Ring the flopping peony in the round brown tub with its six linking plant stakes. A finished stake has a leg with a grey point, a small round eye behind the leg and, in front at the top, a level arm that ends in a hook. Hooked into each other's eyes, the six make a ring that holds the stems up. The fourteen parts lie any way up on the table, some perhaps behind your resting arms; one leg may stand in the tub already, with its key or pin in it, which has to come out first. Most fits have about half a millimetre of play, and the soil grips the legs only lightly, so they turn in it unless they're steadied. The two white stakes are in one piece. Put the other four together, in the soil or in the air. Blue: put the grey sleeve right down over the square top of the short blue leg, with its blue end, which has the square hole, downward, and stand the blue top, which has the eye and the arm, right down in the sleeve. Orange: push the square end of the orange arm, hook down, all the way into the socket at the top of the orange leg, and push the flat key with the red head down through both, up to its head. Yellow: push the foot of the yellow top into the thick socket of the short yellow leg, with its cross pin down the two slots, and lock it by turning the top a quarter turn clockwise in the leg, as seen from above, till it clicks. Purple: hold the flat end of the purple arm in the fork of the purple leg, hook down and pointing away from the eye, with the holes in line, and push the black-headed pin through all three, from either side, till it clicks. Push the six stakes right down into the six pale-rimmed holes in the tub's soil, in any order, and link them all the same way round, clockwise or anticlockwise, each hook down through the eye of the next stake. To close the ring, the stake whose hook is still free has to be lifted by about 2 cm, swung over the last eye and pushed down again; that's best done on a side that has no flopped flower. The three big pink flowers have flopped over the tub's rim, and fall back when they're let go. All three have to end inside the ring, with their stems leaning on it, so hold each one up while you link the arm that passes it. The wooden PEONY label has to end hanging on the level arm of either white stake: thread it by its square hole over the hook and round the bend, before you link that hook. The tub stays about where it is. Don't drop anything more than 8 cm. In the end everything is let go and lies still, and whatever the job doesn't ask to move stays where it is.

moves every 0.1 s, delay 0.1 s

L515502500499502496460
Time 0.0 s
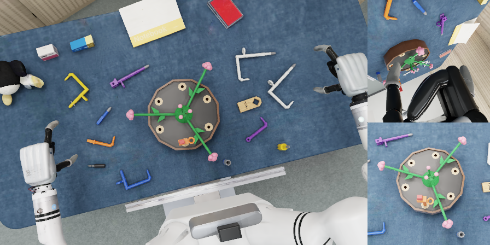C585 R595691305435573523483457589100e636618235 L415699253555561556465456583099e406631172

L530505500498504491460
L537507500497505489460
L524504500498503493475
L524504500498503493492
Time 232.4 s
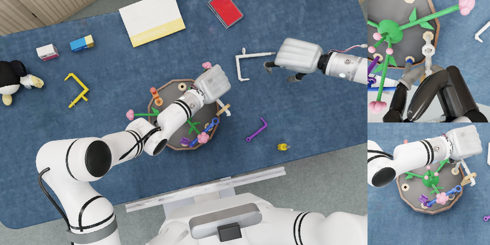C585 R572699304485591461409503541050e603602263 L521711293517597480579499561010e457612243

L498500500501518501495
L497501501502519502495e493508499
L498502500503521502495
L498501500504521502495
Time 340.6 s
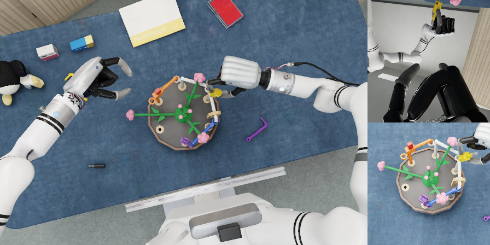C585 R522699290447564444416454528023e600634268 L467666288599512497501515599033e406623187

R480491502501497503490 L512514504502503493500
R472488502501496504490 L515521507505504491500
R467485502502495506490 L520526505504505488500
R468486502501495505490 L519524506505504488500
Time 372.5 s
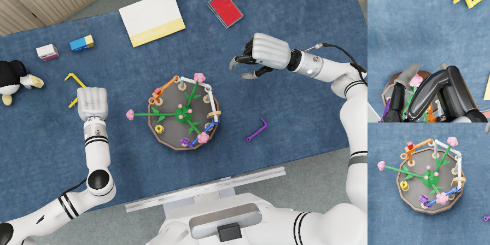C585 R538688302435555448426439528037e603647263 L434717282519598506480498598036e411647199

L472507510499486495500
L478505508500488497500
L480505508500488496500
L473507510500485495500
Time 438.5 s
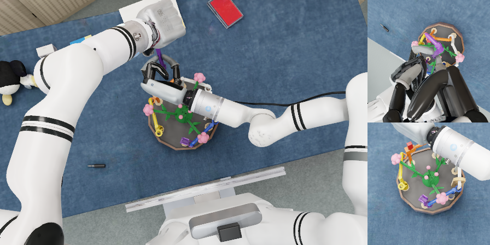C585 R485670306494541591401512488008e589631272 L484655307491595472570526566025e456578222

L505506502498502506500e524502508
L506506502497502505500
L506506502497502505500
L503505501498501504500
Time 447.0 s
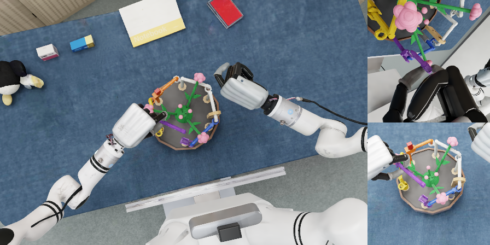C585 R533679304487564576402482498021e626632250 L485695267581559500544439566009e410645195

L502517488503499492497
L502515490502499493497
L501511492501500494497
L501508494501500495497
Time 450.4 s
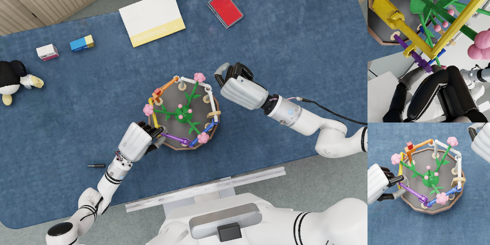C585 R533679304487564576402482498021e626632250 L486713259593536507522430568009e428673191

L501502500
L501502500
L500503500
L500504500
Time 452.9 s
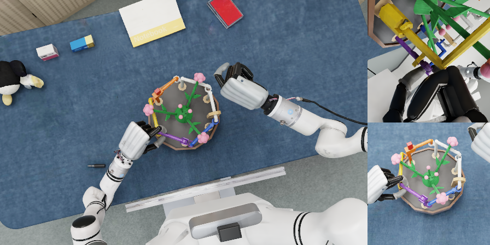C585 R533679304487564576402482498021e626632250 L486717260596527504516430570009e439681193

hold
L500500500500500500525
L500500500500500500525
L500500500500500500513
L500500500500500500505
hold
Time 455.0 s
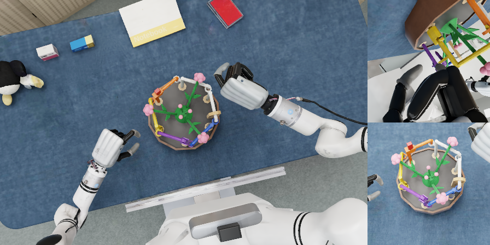C585 R533679304487564576402482498021e626632250 L462723255591541509516447583022e422669184

L471517492490494506500
L473515493491495506500
L474514489491495506500
L472514485490494506500
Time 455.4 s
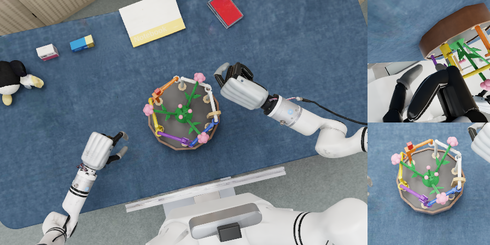C585 R533679304487564576402482498021e626632250 L451730252586550509514459590022e417663181

L473514486491495506500
L474513485491495506500
L472513483490494506500
L473513483490495505500
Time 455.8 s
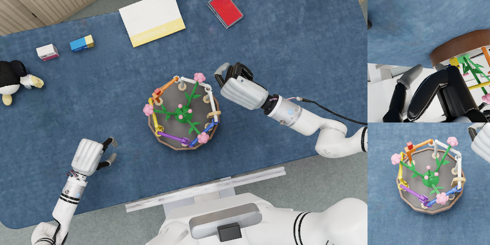C585 R533679304487564576402482498021e626632250 L441735246581558508510473596022e413656177

L473513484490495505500
L475512484490495505500
L476511485492495506500
L485507490495497504500
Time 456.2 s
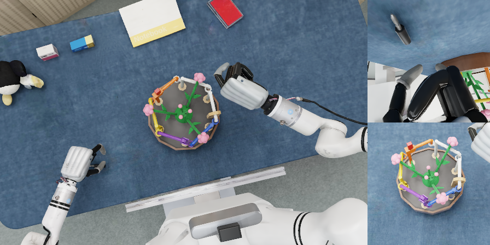C585 R533679304487564576402482498022e626632250 L430740239576565505504487599022e411651174

L488506492495498502500
L488506492495498502500
L488506493496497503500
L491505494497498502500
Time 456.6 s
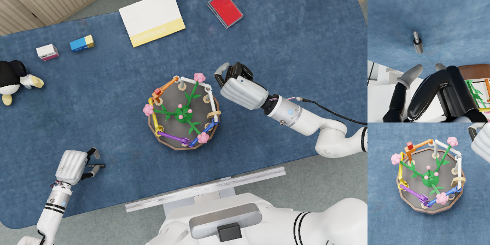C585 R533679304487564576402482498022e626632250 L425743236573568503501494600022e410648173

L492504495497498501500
L492503496497499502500
L493503496
L494503496498499501500
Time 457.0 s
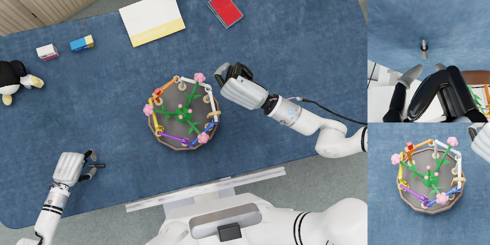C585 R533679304487564576402482498022e626632250 L422744234572570502499498600022e409646173

L495503496498498501500
L496502497
L497501498
hold
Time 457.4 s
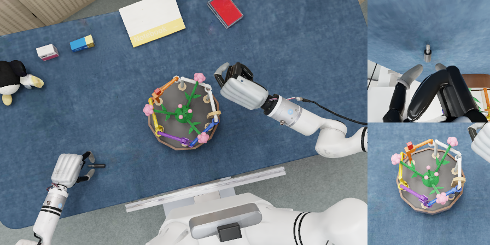C585 R533679304487564576402482498022e626632250 L420745233571570502498500600022e409646173

hold
hold
L501503500
L502506500
L502505500
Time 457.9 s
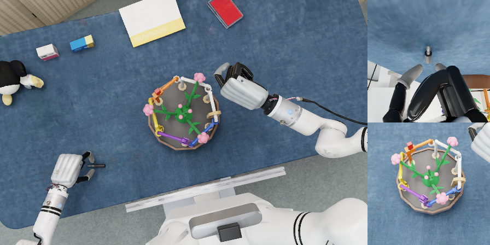C585 R533679304487564576402482498022e626632250 L420746233571571502497500600022e409647173

L502505500
L502507500
L503506500
L503506500
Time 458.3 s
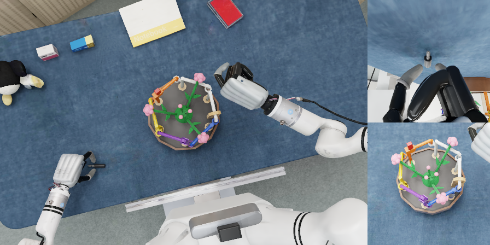C585 R533679304487564576402482498022e626632250 L421748233571571502497500600022e410649173

L503507500
L503506500
L503504500
L502504500
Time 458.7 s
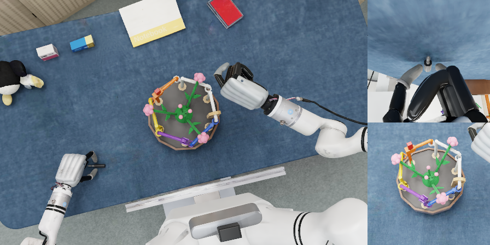C585 R533679304487564576402482498022e626632250 L421750233571571502497500600022e411651173

L502504500
L502503499
L501502500
L501501500
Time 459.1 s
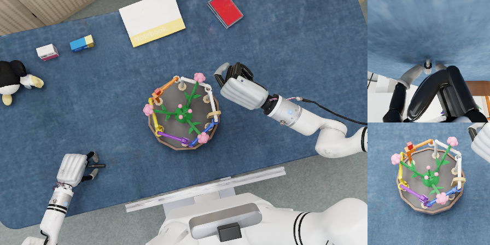C585 R533679304487564576402482498022e626632250 L421752233571571502497500600023e412653173

hold
hold
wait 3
L501501500500500501475
L500503500500500501475
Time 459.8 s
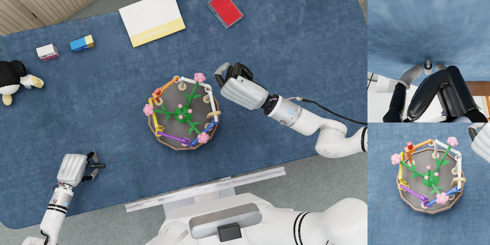C585 R533679304487564576402482498022e626632250 L422752233571571502498500600017e412653173

L499502500499499500494
L498501500499500500494
L498501499499500500494
L498501499
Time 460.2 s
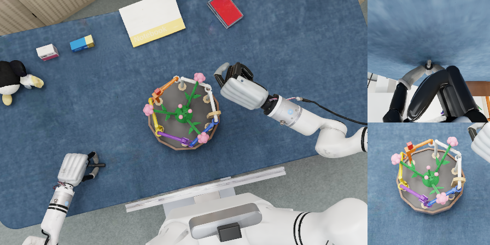C585 R533679304487564576402482498022e626632250 L422752233571570502497500600012e412653174

hold
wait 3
L500490499
L500478499
L498471501
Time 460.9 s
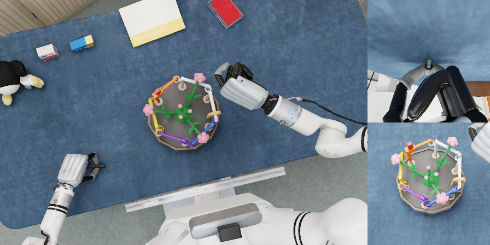C585 R533679304487564576402482498022e626632250 L423750232571571501498501600012e411650173

L497471502
L498482502
L498493502
L500498501
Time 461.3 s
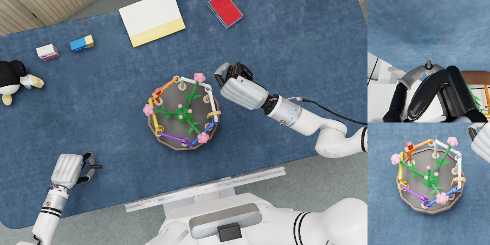C585 R533679304487564576402482498022e626632250 L422741233571571501497501600012e408641172

L500498502
L500498502
L500498502
L500498502
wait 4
R504503496504500495500 L507492510504503503494
R507506492508501491500 L514483520508506507494
R508508490507501491500 L515481522509506506494
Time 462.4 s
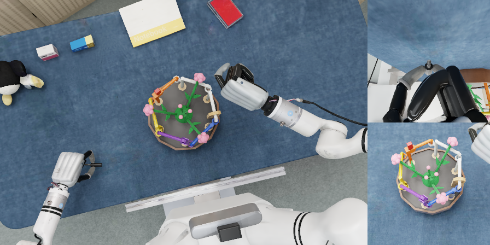C585 R534679303490560579401487498022e627632249 L424739236568573502501497600012e408640172

R505507495506501492500 L514482521508506506494
R503506499508501491500 L516481522508507507494
R502505500508500492500 L515482521508506506494
R501504502508500492500 L514482521508505506494
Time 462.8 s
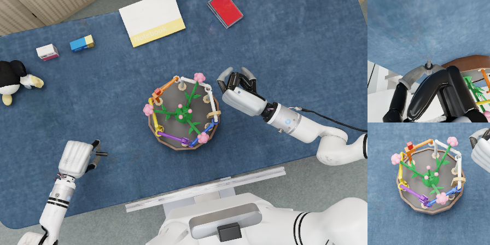C585 R536682302499551586400500498022e628633247 L430731245561579505511485598012e407638172

R501504504509500491500 L516481523508506507494
R501505504508500492500 L515482522508506506494
R501504504508500492500 L514483521508506506494
R501503505509500491500e497500504 L516481522509507507494
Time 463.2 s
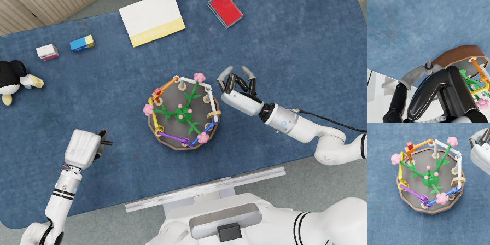C585 R536683303504538592401512499022e628635248 L436723254553584511521474594012e407637174

R501503505508500492500e497499504 L517482521508507506494
R501503504508499492500 L516483521508506506494
R500503503509499491500 L516482522508507507494
R500503503508499491500 L517482521508507506494
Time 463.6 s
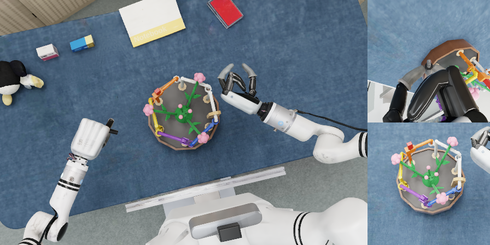C585 R537683305507524597403525501022e627635249 L442715264546587517533466588012e406637177

R499501503508500491500 L516482521508506506494
R499499503510500491500 L517481523508507507494
R499500502507499493500 L516482522508507506494
R499500502507499492500 L516483521508506507494
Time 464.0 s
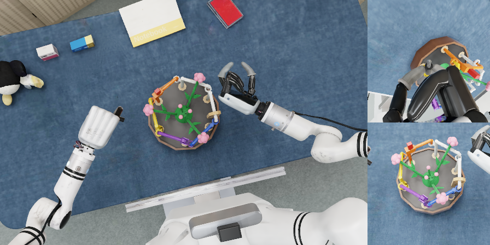C585 R536683306509510599407537505022e627636248 L449707273540589523545459579012e406637181

R499498503510499490500 L517482522509506507494
R498498502508500492500 L518483520508506506494
R498497501508500492500 L519484519509506507494
R497496500509499491500 L522483519511506507494
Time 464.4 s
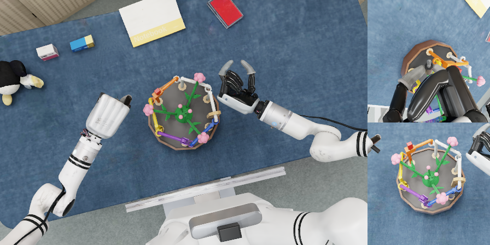C585 R536682307508494600413548510022e627636249 L455700282532589532556455570012e406637186

R498497500507499492500e498495504 L520485515509505505494
R498496500507499492500e497494505 L521486513509505505494
R497493501510499490500 L524485514512505507494
R498496501507500492500 L521488511510504505494
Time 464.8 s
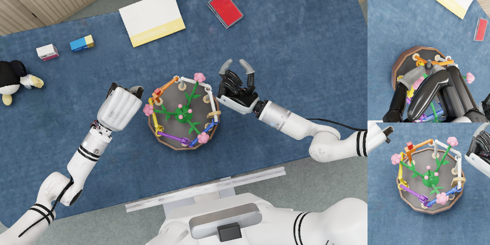C585 R535680307505480598420557516022e626635250 L464693288527586543565451558012e407641191

R498496501507499492500 L522489509510503505494
R497494501510499490500 L526487511513503507494
R498496501508499492500 L524490507509503504494
R498497501507500493500 L523491506509503504494
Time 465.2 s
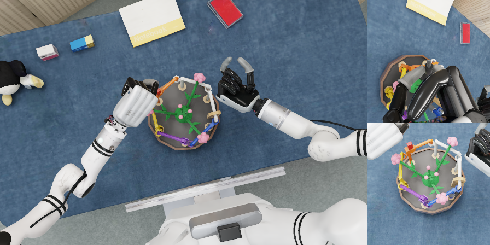C585 R534678307500467594428565523022e625634251 L473687293522580556572448546012e410646195

R497495501511499490500 L528488507513503506494
R498497501507500493500 L524491505510503504494
R499497501508500493500 L523491506510503503494
R498495502511499490500 L527488508514503506494
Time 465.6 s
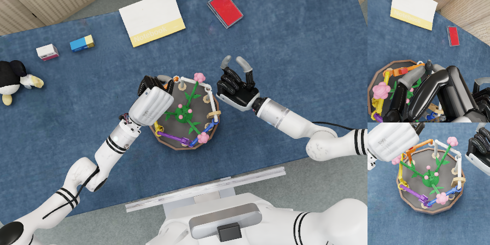C585 R533676308494455589436570531022e624633253 L482683295519572566577447535012e413652198

R498497502507500493500 L524489505510503504494
R499497502507500494500 L522490505509502503494
R498498501509499493500 L522490507511502505494
R499498502508500493500 L524491505510503504494
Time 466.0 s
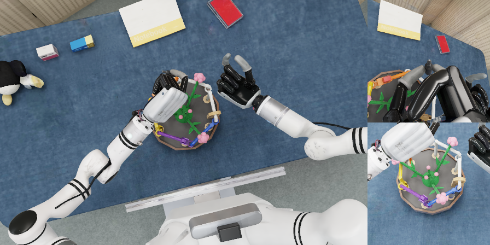C585 R532675308487444582443572540022e622632254 L492678298517562577582448524012e417657203

R499499502504500496500 L513495503506501502494
R499499501504500497500 L511496502505501502494
R499499501505500496500 L511495503506501502494e506501511
R500500501504500497500 L512495503505501502494
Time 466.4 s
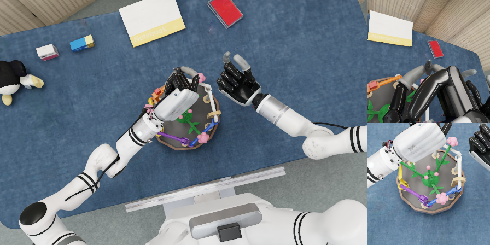C585 R531674309483438577448572546022e621632256 L498675300516554582584449517012e421659207

R499500501503500497500 L510497502503501502494
R499500501503500497500 L508498502503501502494
R499499501503500498500 L506498502503501502494
R499500500503499498500 L507498502504501501494
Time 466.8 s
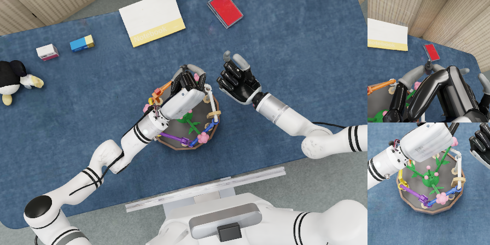C585 R531674309480435574451572550022e620632256 L502674301516550585586451513012e423659210

R500500501502500498500 L507497502504501501494
R499500500502500498500 L506498501
R500499500 L503499500
hold
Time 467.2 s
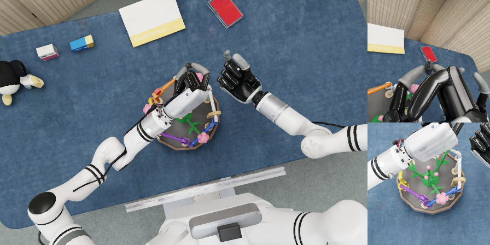C585 R531674309478434572453571552022e619632257 L504673301517547587587451510012e425660212

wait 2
R499499501506499496500 L513495504507501503494
R498499503512499491500 L526488507513502506494
R498500503509500493500 L524489504510503504494
R498500503509500494500 L510495501504502501494
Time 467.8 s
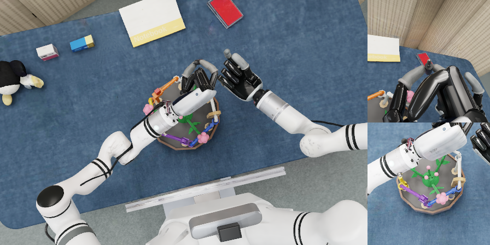C585 R530674310472429564458569559022e618633258 L510670303516539591589455504012e428661216

R497500504513499490500 L501499501
R498500505515500489500
R498500504515500490500
R498500504514499489500
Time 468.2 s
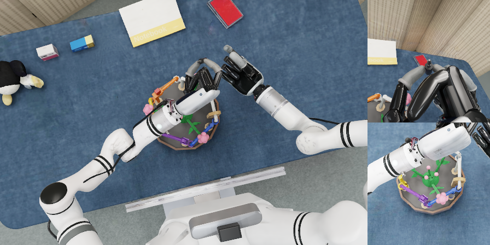C585 R529673311461422549467562571022e616634259 L511669303516537592590456502012e429661217

R497499504515499489500
R497499505515499489500
R497500505515499489500
R497500504515499489500
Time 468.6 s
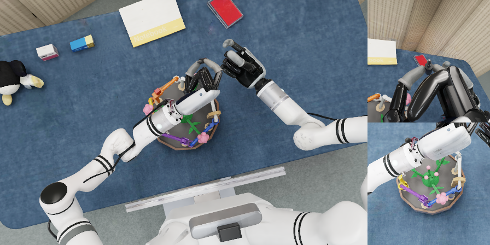C585 R528673313447421531475550583022e614636260 L511669303516537592589455502012e429661217

R498500504515500489500
R497500504515500490500
R497499504515499490500
R497500504515499489500
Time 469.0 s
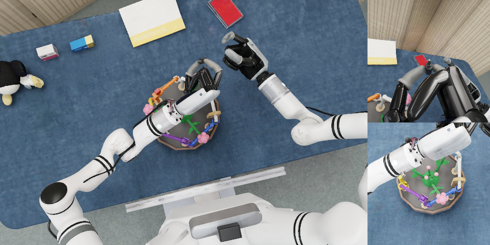C585 R527673315435426513481533592022e612637262 L511669303516537592589455502012e429661217

R497499504515499489500
R496499501515499489500
R496499500516499489500
R496500497516500490500
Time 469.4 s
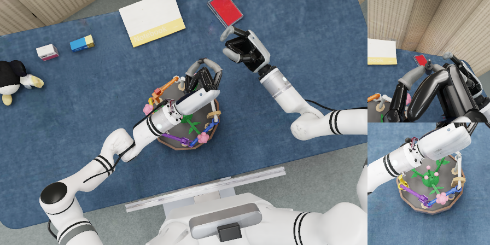C585 R526673316423437496484514598022e610637263 L511669303516537592589455502012e429661217

R495500495516500490500
R494500492515499491500
R494499491515500491500
R494499490514500491500
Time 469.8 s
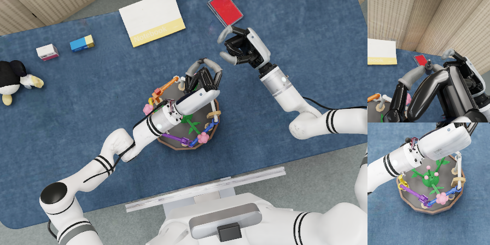C585 R524673313414452483484493598022e609639263 L511669303516537592589455502012e429661217

R495499490512500493500
R495499491510500495500
R497500495505500498500
R498500496505500498500
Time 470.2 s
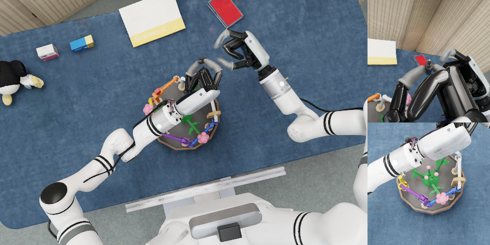C585 R522673310410464476483479596022e608640263 L511669303516537592589455502012e429661217

R497500495507500495500
R497500493508500495500
R497499493508500496500
R498500496504500498500
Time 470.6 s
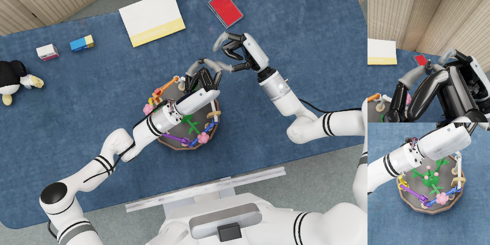C585 R521673308408472473481470594022e608641263 L511669303516537592589455502012e429661217

hold
hold
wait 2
R497501499
R494501499
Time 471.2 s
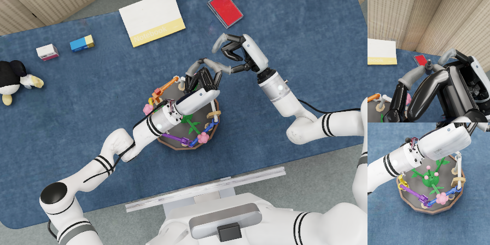C585 R520673307408474472481468593023e607641263 L511669303516537592589455502012e429661217

R493500498
R493500499
R492500499
R493500499
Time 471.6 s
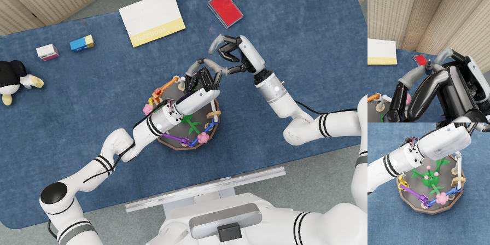C585 R518673306408474472481468593023e606642264 L511669303516537592589455502012e429661217

R493500498
R493500498
R493499499
R494500499
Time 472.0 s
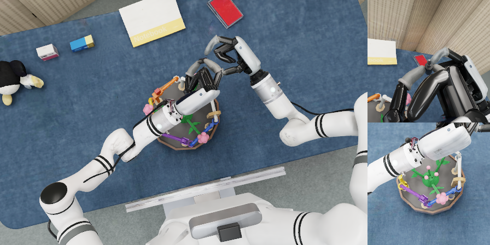C585 R515673306408474472481468593023e605643264 L511669303516537592589455502012e429661217

R494500499
R495500499
R496500499
R498500500
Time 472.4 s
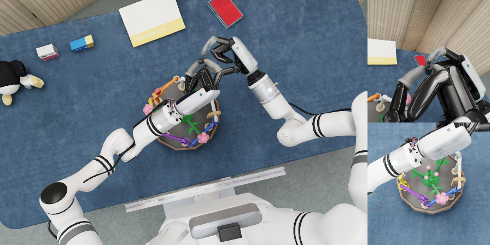C585 R514673305408474472481468593023e604643264 L511669303516537592589455502012e429661217

hold
hold
hold
R499500500501500500475
R500500500501500500475
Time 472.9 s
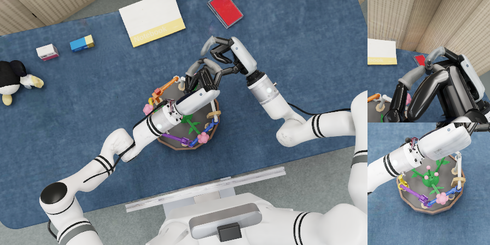C585 R513673305408474472481468593017e604644264 L511669303517537592589455502012e429661217

R500499500500500500493
R500499500500500500493
R500500500500500500493
hold
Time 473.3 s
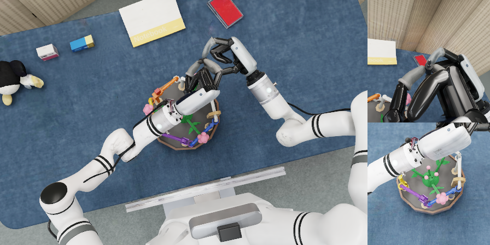C585 R513673305408474472481468593012e604644264 L511669303517536592589455502012e429661217

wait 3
L500500500500500500524
L500500500500500500524
L500500500500500500513
L500500500500500500505
hold
